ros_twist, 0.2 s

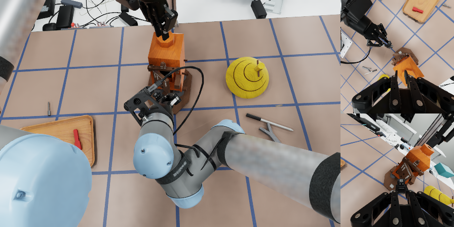R 498 32 190, 76 1 -65, 38 -82 43, 22. L 640 17 328, -13 -10 -99, 72 67 -16, 24. Camera 166 -19 798, 42 4 -91, -3 -100 -5

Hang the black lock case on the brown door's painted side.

right_twist: {linear: {x: 0.017, y: 0.012, z: -0.014}, angular: {x: 0.23, y: -0.08, z: -0.34}}
right_gripper: {position: 0.000}
left_twist: {linear: {x: 0.054, y: -0.006, z: -0.007}, angular: {x: 0.18, y: -0.19, z: 0.32}}
left_gripper: {position: 0.024}
